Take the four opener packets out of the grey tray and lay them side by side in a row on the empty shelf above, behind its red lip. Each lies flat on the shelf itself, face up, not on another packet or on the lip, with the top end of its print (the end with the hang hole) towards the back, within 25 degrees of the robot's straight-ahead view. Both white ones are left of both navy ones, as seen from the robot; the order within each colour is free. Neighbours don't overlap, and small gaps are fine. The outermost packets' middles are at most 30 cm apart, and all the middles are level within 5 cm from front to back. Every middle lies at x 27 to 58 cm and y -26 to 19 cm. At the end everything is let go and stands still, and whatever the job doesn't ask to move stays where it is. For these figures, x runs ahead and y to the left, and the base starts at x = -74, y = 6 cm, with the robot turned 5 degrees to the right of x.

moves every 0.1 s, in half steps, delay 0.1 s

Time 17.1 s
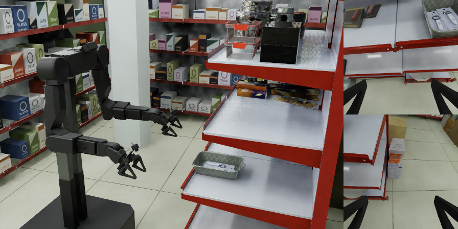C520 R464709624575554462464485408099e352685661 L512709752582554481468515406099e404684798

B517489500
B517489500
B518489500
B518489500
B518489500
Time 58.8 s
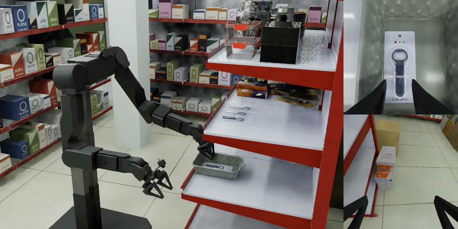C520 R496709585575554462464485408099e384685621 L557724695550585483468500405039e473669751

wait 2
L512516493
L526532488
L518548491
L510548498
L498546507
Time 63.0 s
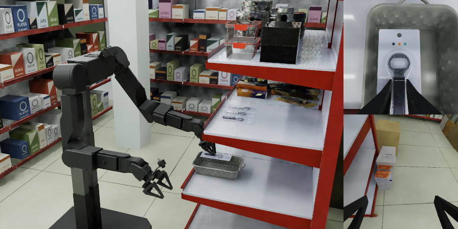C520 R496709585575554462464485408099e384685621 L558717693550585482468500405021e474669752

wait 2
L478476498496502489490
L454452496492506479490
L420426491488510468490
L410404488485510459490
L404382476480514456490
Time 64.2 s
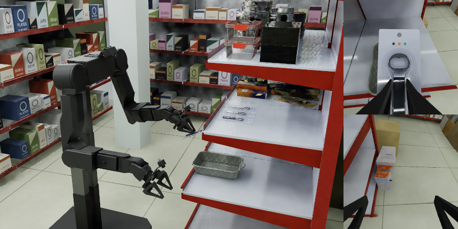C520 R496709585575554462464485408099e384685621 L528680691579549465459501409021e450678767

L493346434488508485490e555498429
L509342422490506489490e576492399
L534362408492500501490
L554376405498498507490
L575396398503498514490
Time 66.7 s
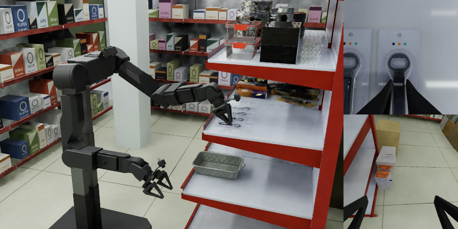C520 R496709585575554462464485408099e384685622 L569651643551584483467501406021e497632708

hold
hold
L497500499500500500514
L497500499500500500514
L499500498500500500511
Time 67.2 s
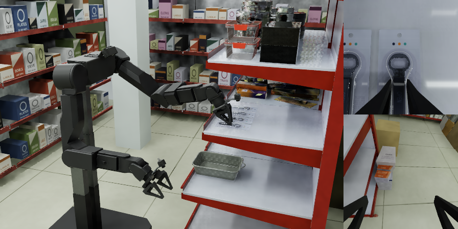C520 R496709585575554462464485408099e384685622 L569651643551585483467501406027e497632708

L499496498
L497498497
L499496496
L488468502497502491500
L477440508494502483500
L466430534489502466507
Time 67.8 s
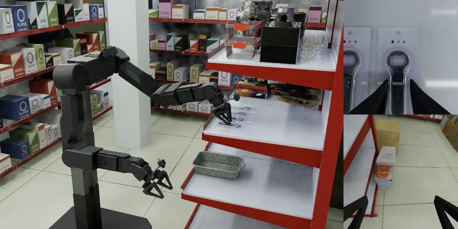C520 R496709585575554462464485408099e384685622 L567649642552584482467500406033e497634710

L461444568487498460507
L448470590485500459500e480584612
L444472589486502456500e472578613
L443468583488502455500
L442470575485502461500
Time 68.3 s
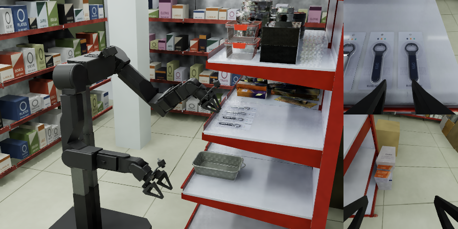C520 R496709584575554462464485408099e384685621 L556640657575561475468501405039e492650727

L451478559489502470500
L467482555493500475500
L483486530497500486500
L494492517
L502494510
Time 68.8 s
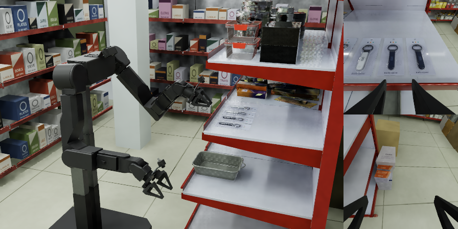C520 R496709584575554462464485408099e384685621 L547636667585543469466499406039e485660740

L502494510
L502494510
L502494510
L502496510
L503498507
hold
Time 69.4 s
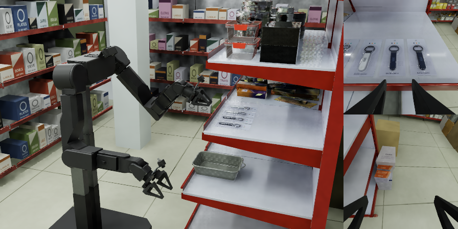C520 R496709584575554462464485408099e384685621 L548636668586542470467500406039e485660740

hold
hold
hold
hold
hold
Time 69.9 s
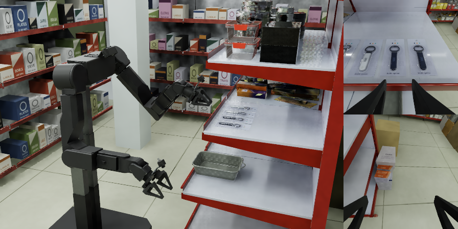C520 R496709584575554462464485408099e384685621 L548636668586542470467500406039e485660740

hold
hold
hold
hold
hold
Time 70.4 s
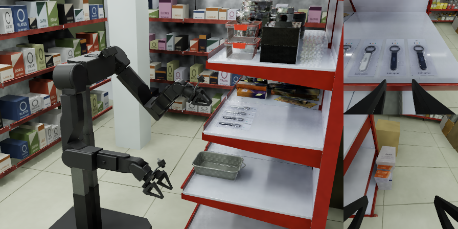C520 R496709584575554462464485408099e384685621 L548636668586542470467500406039e485660740

hold
hold
hold
hold
hold
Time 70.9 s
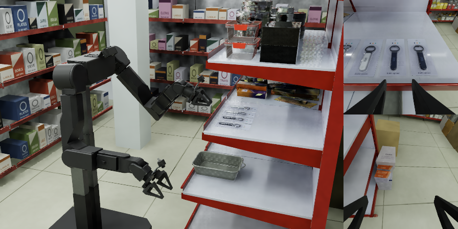C520 R496709584575554462464485408099e384685621 L548636668586542470467500406039e485660740

done
